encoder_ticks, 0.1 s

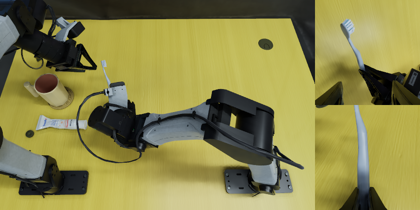R joints 74 118 70 6 43 43, 244 139 70, 80 34 -50, 30 -94 -16, 11. L joints -2 91 81 -74 36 10, 297 200 188, 7 -59 -80, -26 -79 56, 51. Camera -80 0 720, 43 -1 -90, -1 -100 0
2894,3395,2844,2112,2536,2532,11,2025,3082,2972,1211,2461,2156,51

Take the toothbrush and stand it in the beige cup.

2907,3353,2833,2137,2550,2501,0,2012,3081,2972,1220,2476,2122,50
